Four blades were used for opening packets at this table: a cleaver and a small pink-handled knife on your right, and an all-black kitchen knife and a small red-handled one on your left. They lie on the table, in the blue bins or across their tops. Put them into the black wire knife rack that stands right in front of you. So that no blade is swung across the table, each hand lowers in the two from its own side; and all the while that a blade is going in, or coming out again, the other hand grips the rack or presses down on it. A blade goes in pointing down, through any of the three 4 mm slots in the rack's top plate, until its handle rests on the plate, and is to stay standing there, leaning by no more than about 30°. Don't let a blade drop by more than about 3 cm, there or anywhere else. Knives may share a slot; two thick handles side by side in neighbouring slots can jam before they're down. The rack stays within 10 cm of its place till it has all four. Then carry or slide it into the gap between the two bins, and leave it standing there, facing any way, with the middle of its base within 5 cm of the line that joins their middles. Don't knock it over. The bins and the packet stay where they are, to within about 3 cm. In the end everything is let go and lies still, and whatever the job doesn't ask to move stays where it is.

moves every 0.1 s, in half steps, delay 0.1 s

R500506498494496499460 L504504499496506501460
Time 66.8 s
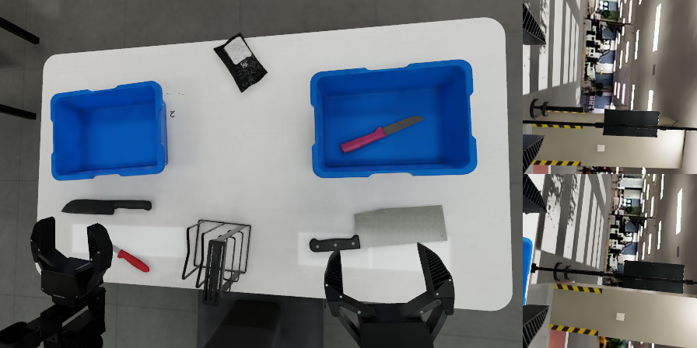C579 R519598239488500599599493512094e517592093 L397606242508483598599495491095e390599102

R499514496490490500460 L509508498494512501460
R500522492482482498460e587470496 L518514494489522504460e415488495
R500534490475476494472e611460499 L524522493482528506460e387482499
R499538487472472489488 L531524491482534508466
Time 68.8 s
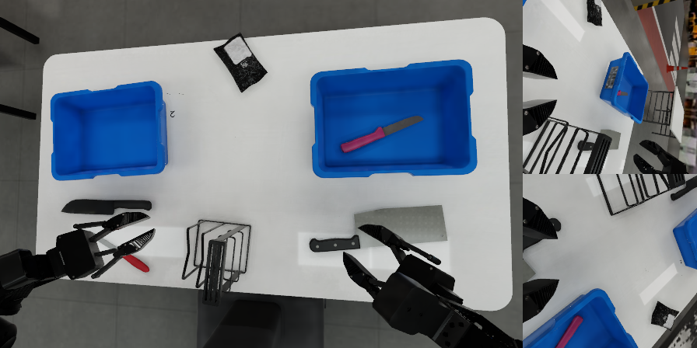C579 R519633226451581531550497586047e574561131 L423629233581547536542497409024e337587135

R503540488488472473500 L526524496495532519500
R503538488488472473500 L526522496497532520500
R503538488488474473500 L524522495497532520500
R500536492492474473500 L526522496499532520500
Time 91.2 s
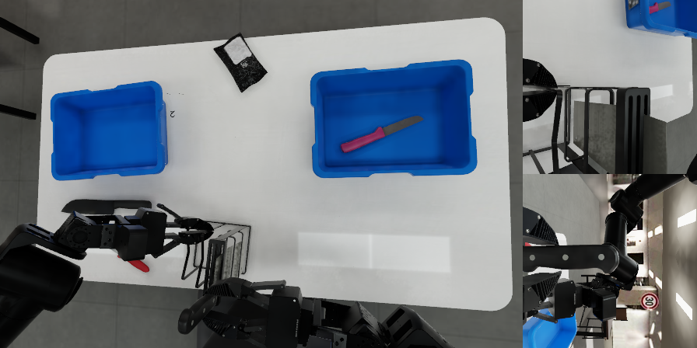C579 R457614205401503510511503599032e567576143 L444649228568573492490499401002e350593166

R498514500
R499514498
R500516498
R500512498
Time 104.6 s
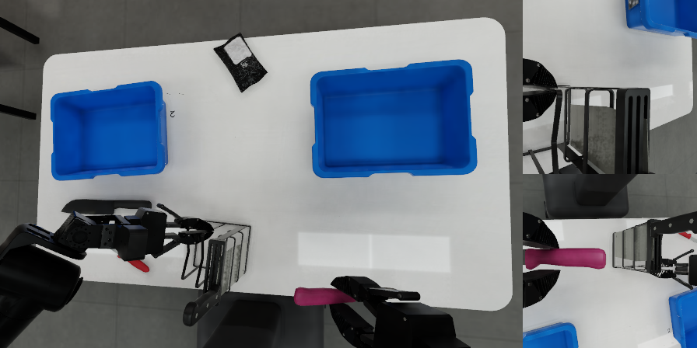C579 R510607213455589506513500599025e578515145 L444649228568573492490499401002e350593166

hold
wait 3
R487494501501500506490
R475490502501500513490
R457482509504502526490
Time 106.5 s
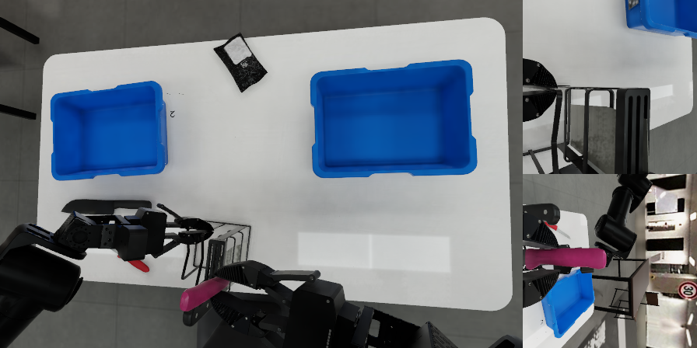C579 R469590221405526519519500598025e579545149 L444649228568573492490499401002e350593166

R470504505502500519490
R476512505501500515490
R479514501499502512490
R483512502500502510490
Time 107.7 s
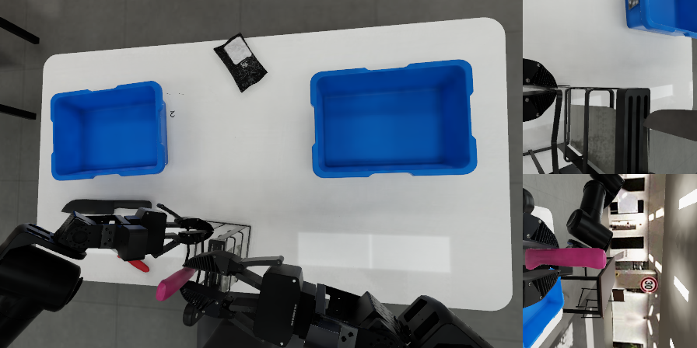C579 R458593222402505520520501598025e572566150 L444649228568573492490499401002e350593166

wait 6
R504500501
R510502502
R510506502
R505508503
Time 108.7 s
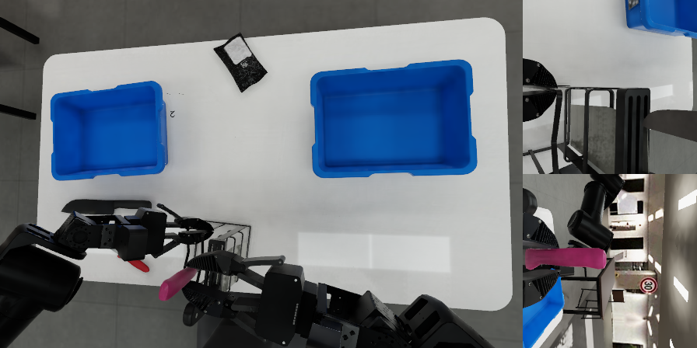C579 R459593222402504520520501598025e572566150 L444649228568573492490499401002e350593166

R502510500
R500510500
R500510500
R502512500
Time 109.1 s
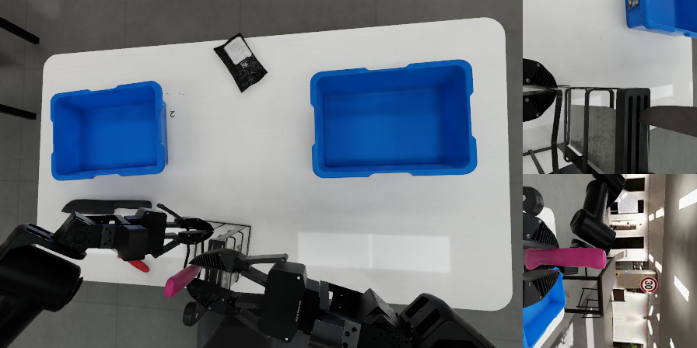C579 R459595223402504520520501598025e572567150 L444649228568573492490499401002e350593166

R502512500
R500512500
R500508500
hold
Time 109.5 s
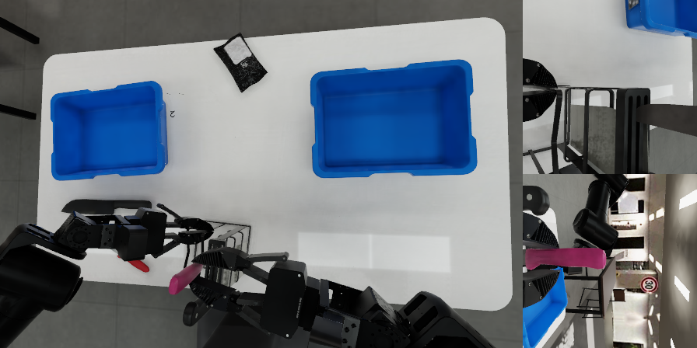C579 R459597223402504520520501598025e571568150 L444649228568573492490499401002e350593166

hold
hold
R498514500
R496528499
R494546501499502498490
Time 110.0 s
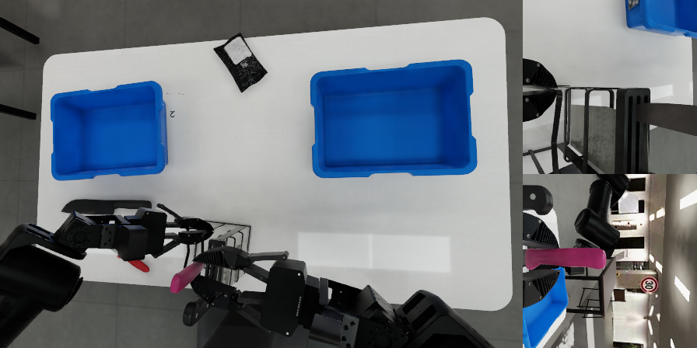C579 R459598223402504520520501598025e571569150 L444649228568573492490499401002e350593166

R492556500
R494550501497502497490
R496528501
R498522501
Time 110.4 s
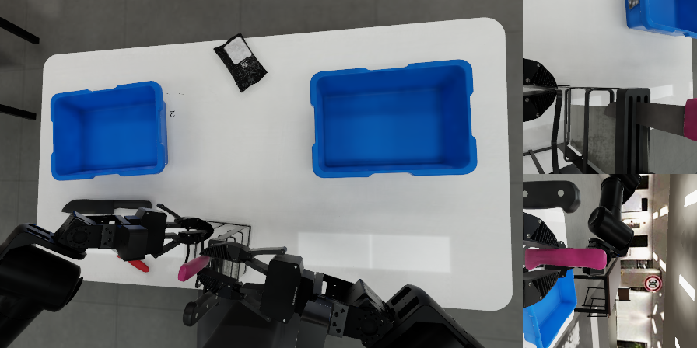C579 R458608223402506521521502598025e568574150 L444649228568573492490499401002e350593166

R498524500500500498490
R498526500
R500518500
R500520500499500498490
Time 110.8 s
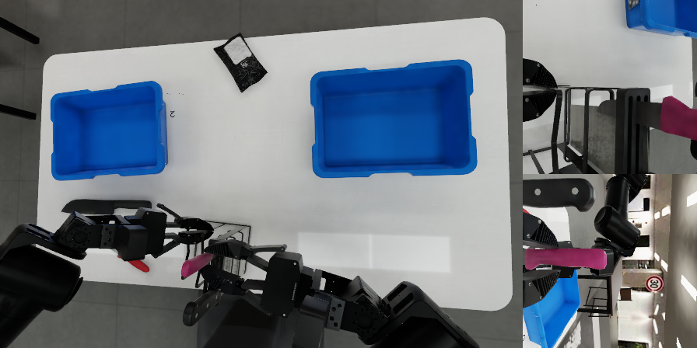C579 R457611223402507521521501598025e566577150 L444649228568573492490499401002e350593166

R500522500
R498522500
R498520500
R500518498
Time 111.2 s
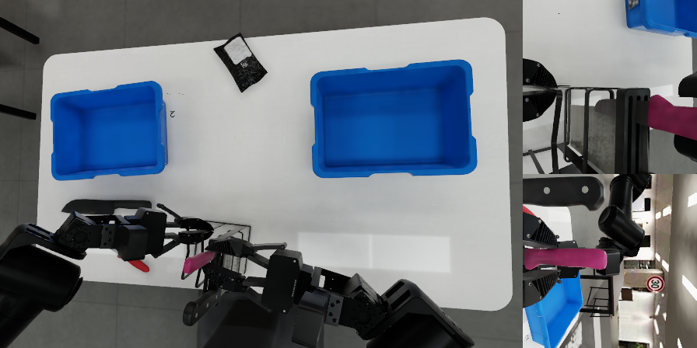C579 R457614223402507521521501598025e565578150 L444649228568573492490499401002e350593166

R500516498
R500514498
R500512498
R501512496
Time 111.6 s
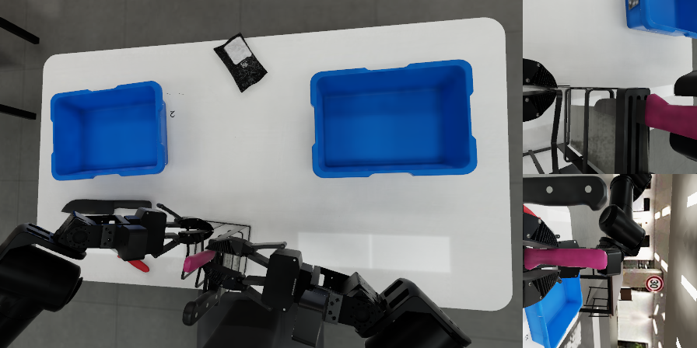C579 R457615223402507521521501598025e565579150 L444649228568573492490499401002e350593166

R501510496
R500510498
R500510498
R500508498
R500508498
R500506498
R500506498
R500506498
R500504498
R500504498
R500504498499500498514
R500502498499500498510
R500500498500500498508
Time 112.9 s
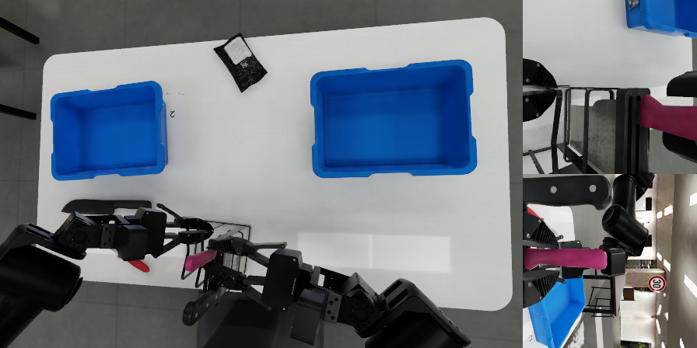C579 R457617223403509521521502598029e565579149 L444649228568573492490499401002e350593166

R499488504
R501490504
R501492504
R501494504
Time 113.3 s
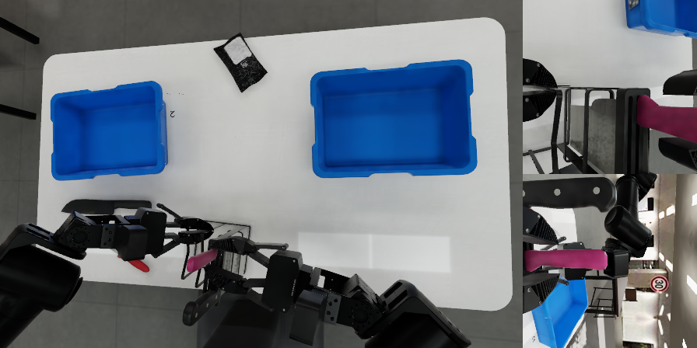C579 R457617222403509521521502598033e565578149 L444649228568573492490499401002e350593166

R519496498 L500500500500500500518
R536494494 L500500500500500500518
R558506489499498498490 L491490502502500500515
R569514487497498493490 L481480502502500500506
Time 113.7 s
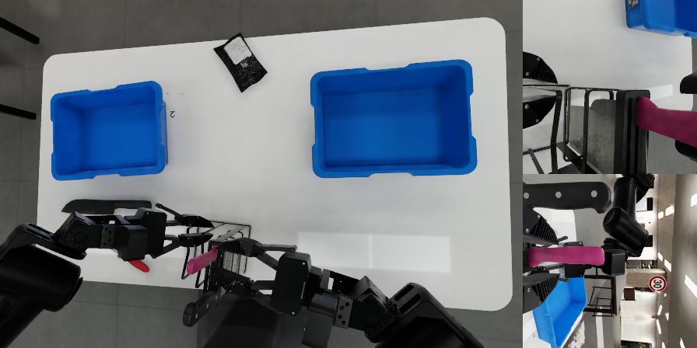C579 R463615221402509520520501598032e568575148 L444648228568573492489499401017e349592166

R570518492498500491493 L474476504
R539532499497498485500 L460468503499500504500
R515552506495496478500 L447460500501502506500
R504556509495494476500 L439454504503502505500
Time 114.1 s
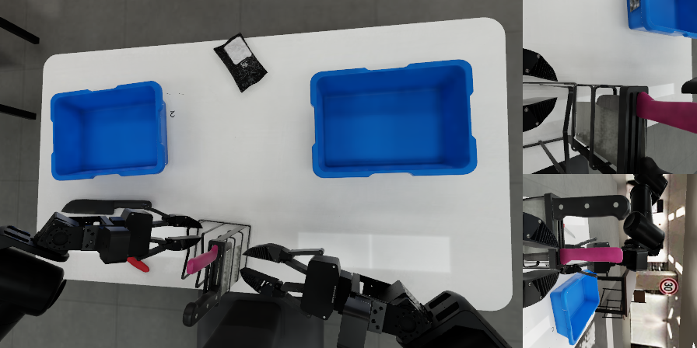C579 R472622221404520518519501598025e570570147 L436642227567574491489499401019e345589165

R501536506497496487500 L462470504
R498536508497496485500 L457494492503504513522
R498552508497496479500 L444510475503510521522
R495554511497496477500 L434512474505510524516
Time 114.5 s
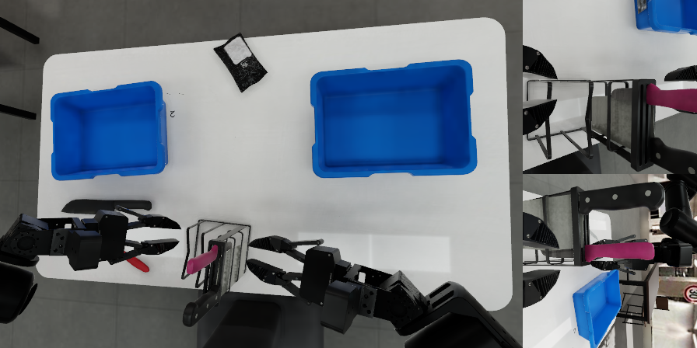C579 R473629222406531515516501599025e570571150 L428640226562578491486499401029e339584164

R495558511495494476500 L437514471505510524506
R495558511495494476500 L435516469506512526500
R495554511497494477500 L439516470505512524500
R497530505499496487500 L441516470505510524500
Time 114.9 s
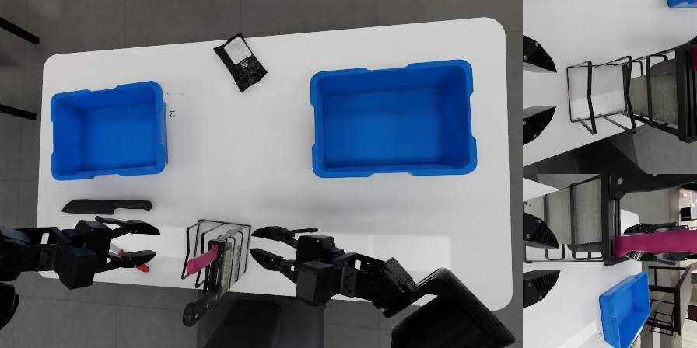C579 R472641224412547511513501599025e568573153 L414643221546588490479500402040e332577161

R497508503 L437518469507510524500
R500504500 L442516468507510522500
R499504498 L439516470507512522500
R499504498 L438518467507512524500
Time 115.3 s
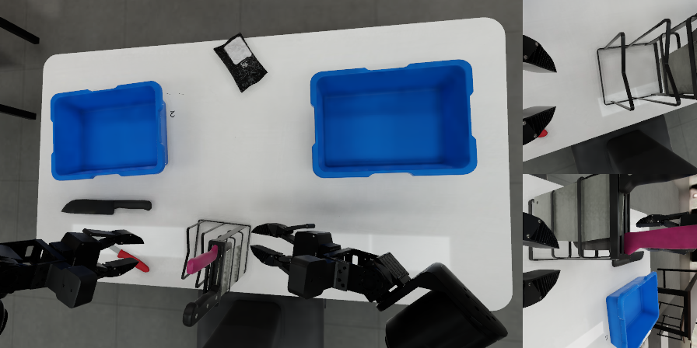C579 R472643225414550510512501599025e567574155 L402646215530595492472501404040e327571158

R499504498 L440518468505510524500
L442518468507510522500
L439518470509510523500
L444518468508510520500
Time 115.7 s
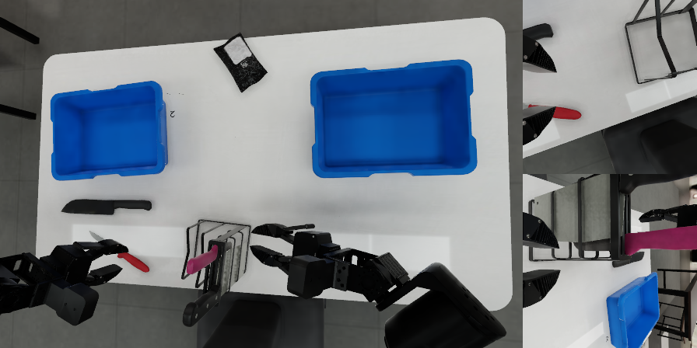C579 R472643225414550510512501599025e566575155 L387650209511599497464501407040e323564155

L466512478503506513500
L479520485500504508500
L486526491503504507500
L486530491503502505500
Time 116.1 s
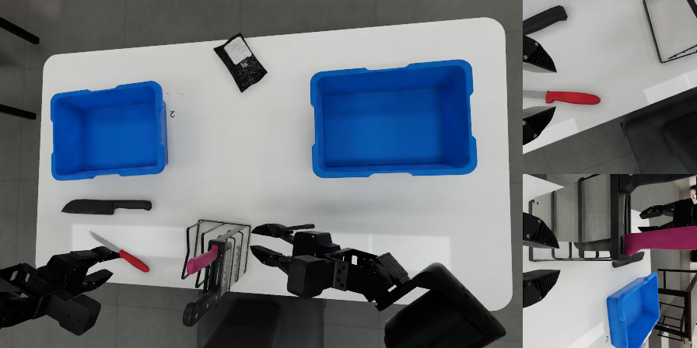C579 R472643225414550510512501599025e566575155 L381654206503600500460501408040e322562152

L490524491501502502500
L489518493501502504500
L491516496
L493514496
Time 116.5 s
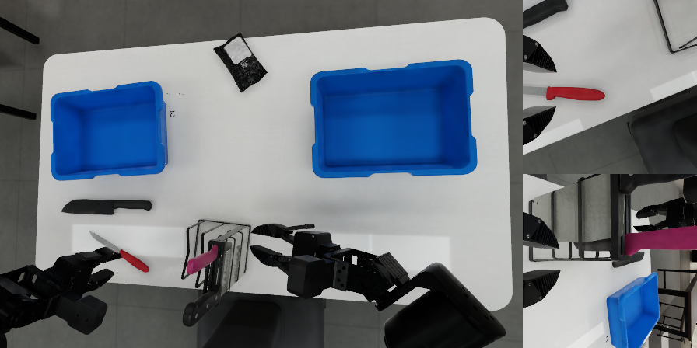C579 R472643225414550510512501599025e566575155 L380658205500600501460501409040e322562152

L492514498501502502500
L493514496
L495512495500502502500
L497506497
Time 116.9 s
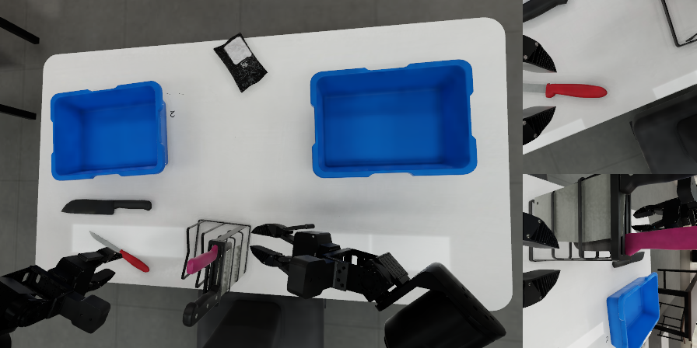C579 R472643225414550510512501599025e566575155 L378660204499600501459501409040e322563151

hold
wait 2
R492506500500500500492 L502522500
R483514502500500500492 L502542500
R470522505501500502494 L502556499
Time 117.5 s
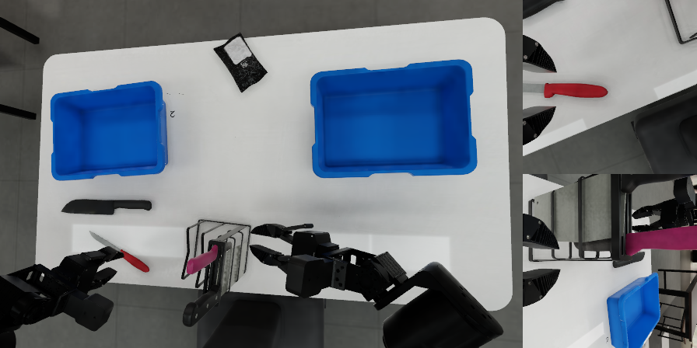C579 R471644225414550509512501599021e566576155 L378663204499600501458501409040e323565151

R461528507 L500560498
R458526505 L499546498
R462524506 L499528498
R470518505 L498512501
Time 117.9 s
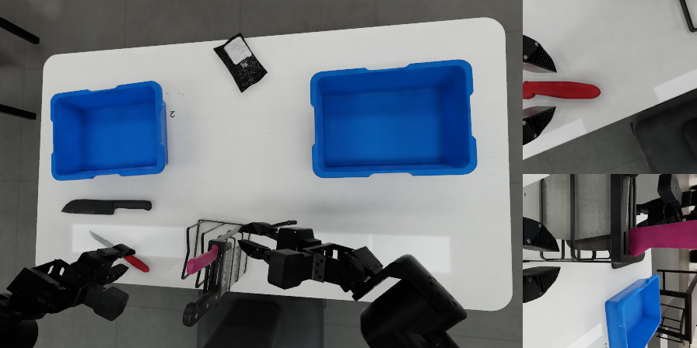C579 R463649226414549510511501599017e561581157 L378673204499600501458500409040e325571151

R474514504 L500504500
R485508505 L500500500502500500460
R489506502 L500500500502500500460
R498504501 L502500500500500500470
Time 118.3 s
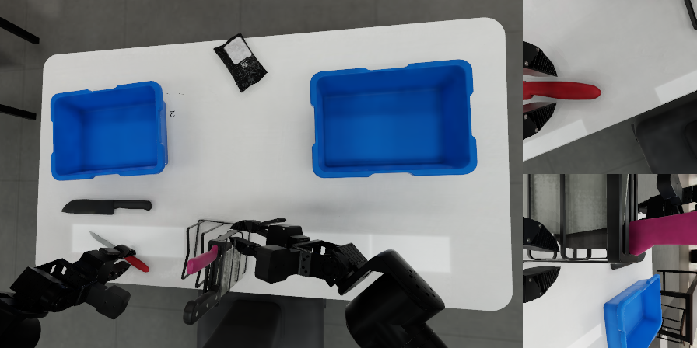C579 R459652226414549510512501599017e557584158 L378674204499600502458501409022e326571151

L500500502500500500479
R500500502500500502483 L500488502500500500479
R500498502500500502483 L500476500500500500479
R500498502500500500489 L500450502
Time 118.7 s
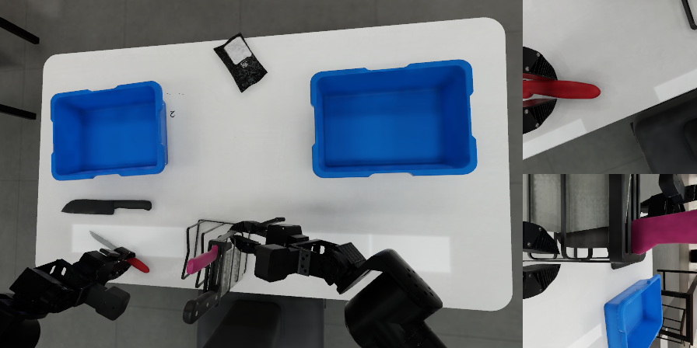C579 R459653226413549510512501599002e557585158 L378672204499600501458500409022e325570151

L500432502
L501442504
L503442505
L501432502
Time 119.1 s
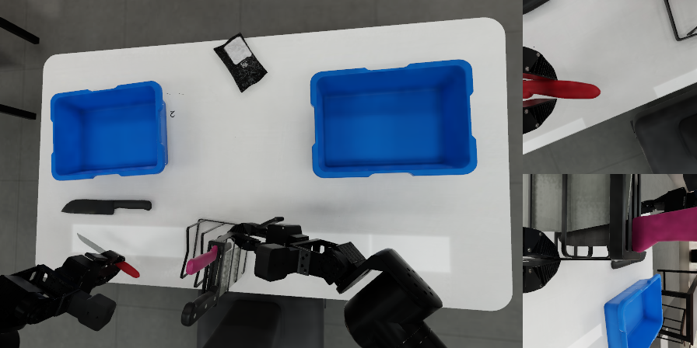C579 R459653227414549510512501599002e557585159 L379661203499600500458500409022e322564151

L501424506
L503448507
L508448510499496494490
L513436507496492491490
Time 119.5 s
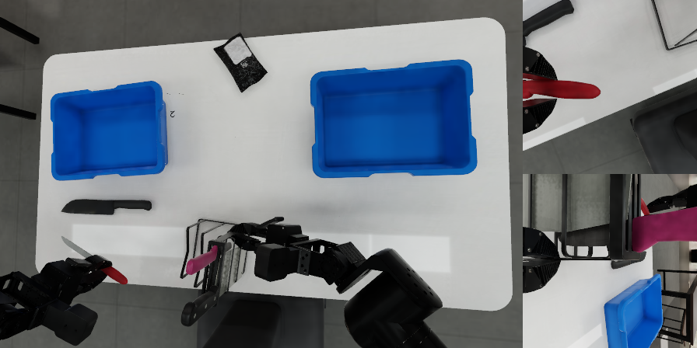C579 R459653227414549510512501599002e557585159 L379650203500600500459500409022e320558151

L512424517500492492490
L511448513499496494490
L515450516499492487490
L525442516494486480490
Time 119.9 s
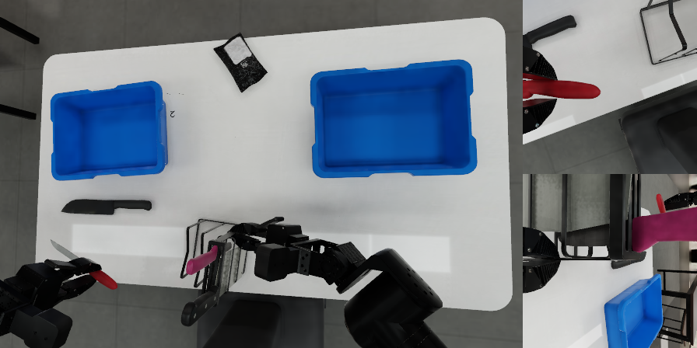C579 R459653227414549510512501599002e557585159 L382638205507600497464500407022e318552151

L521438523498486483490
L523438524498486481490
L528434521497484479490
L522442521498486481490
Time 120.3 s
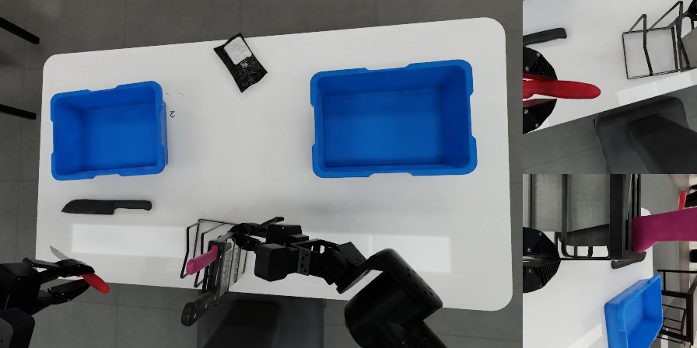C579 R459653227414549510512501599002e557585159 L389625207525597493476499403022e317545152

L520448521500488484490
L516454518499488485490
L514458518499490487490
L511466515500492490490
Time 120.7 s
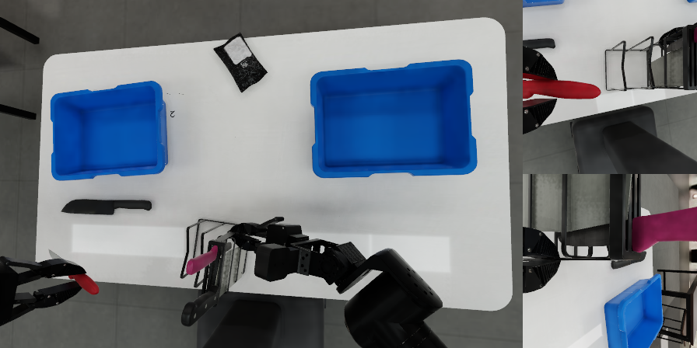C579 R459653227414549510512501599002e557585159 L393617209535593494483500401022e316540151

L509474512500494492490
L506478510499496494490
L506482508501496494490
L504484507501496494490
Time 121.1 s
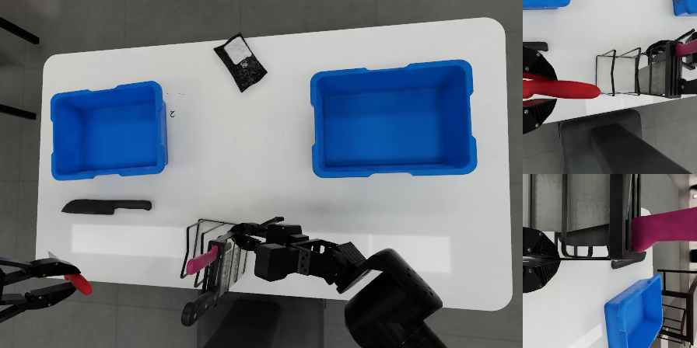C579 R459653227414549510512501599002e557585159 L395611211542591495487500401022e316538151

L503486505501496496490
L504486507501496496490
L504486507501496496490
L503490505
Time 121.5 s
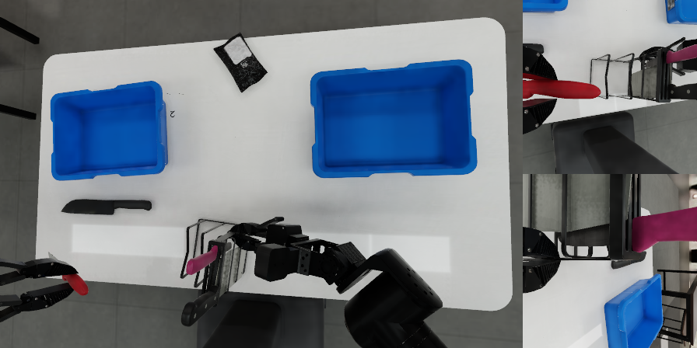C579 R459653227414549510512501599002e557585159 L397609212545589495490500401022e316535151

L499494504
L499498504
L498498501
hold
hold
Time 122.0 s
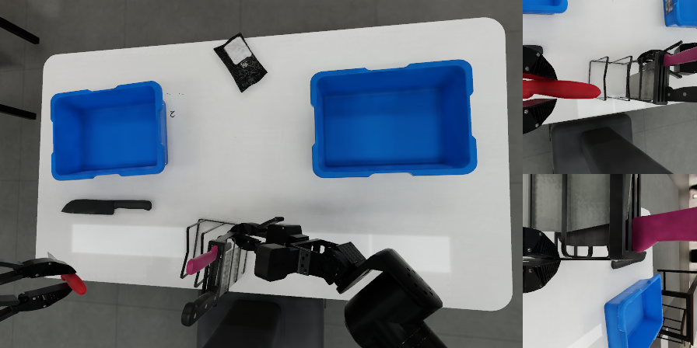C579 R459653227414549510512501599002e557585159 L396608212545589496491500400022e316535151

hold
hold
L514492501499500494490
L527486500497500485490
L547476503497502477490
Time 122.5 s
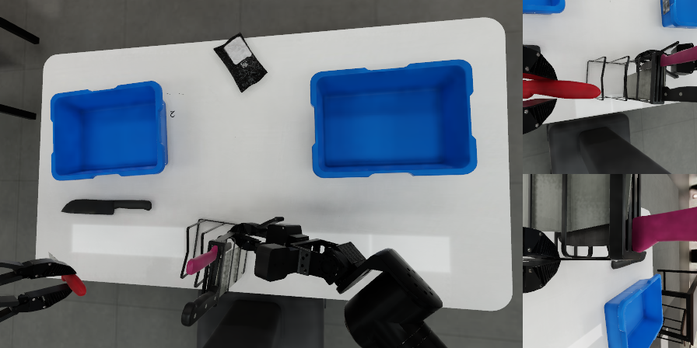C579 R459653227414549510512501599002e557585159 L399606212550587495490500400022e316536151

L557470503497500470490
L547476503497500477490
L543478502497500477490
L558470499497502470490
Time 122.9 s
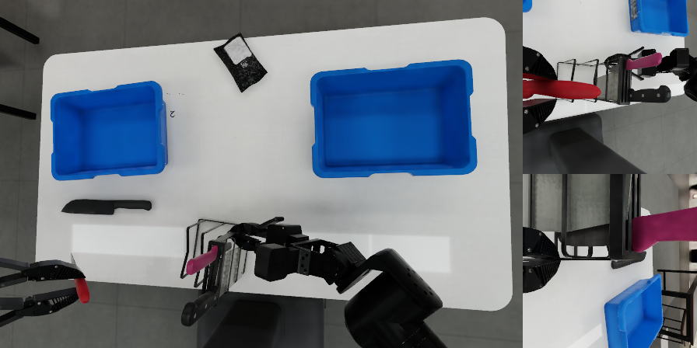C579 R459653227414549510512501599002e557585159 L408601213563577494490500401022e316539152

L545478500497500477490
L547476501495500476490
L557470501495500470490
L547476501498500475490
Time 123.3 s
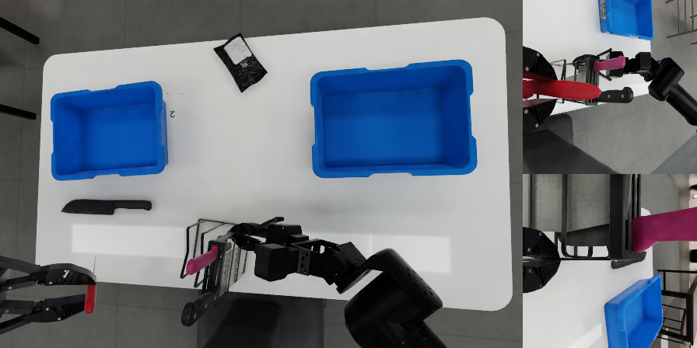C579 R459653227414549510512501599002e557585159 L419596213576564492489500401022e317545153

L545478500497500477490
L556470499495502470490
L548476499496502474490
L547478501495500476490
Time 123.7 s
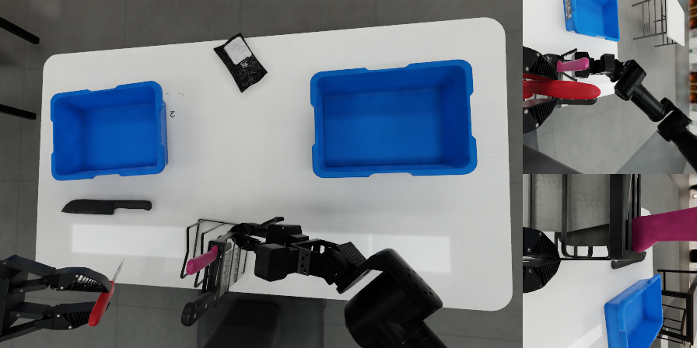C579 R459653227414549510512501599002e557585159 L430589213588546489488500401022e320556155

L557470501495500470490
L548476499495502476490
L544484498495500478490
L545482500495500476490
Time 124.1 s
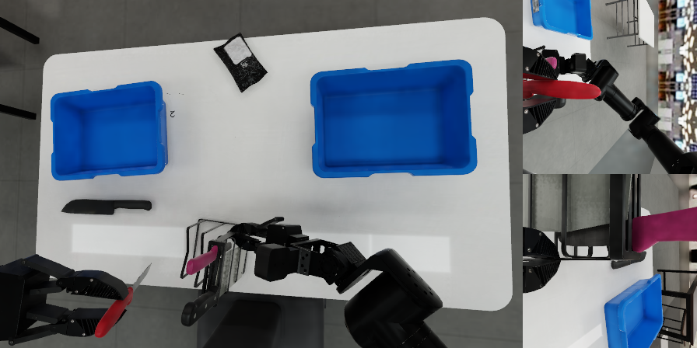C579 R459653227414549510512501599002e557585159 L439585213594532488488500401022e324565157

L544486496495502476490
L525492498497500485490
L521504497497500487490
L521510499497500487490
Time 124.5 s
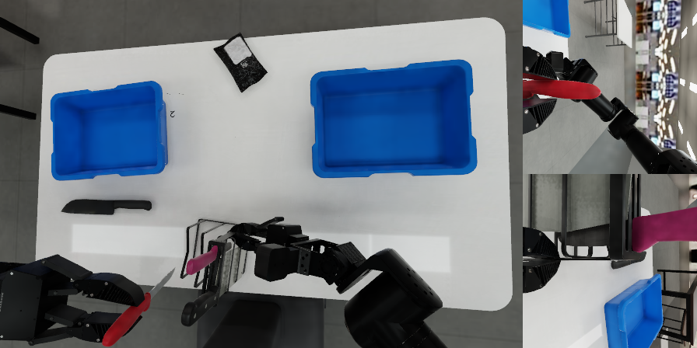C579 R459653227414549510512501599002e557585159 L447582213598517488488500401022e329574157

L521514497496500489490
L515510495498500491490
L513508495498500491490
L513510497498500491490
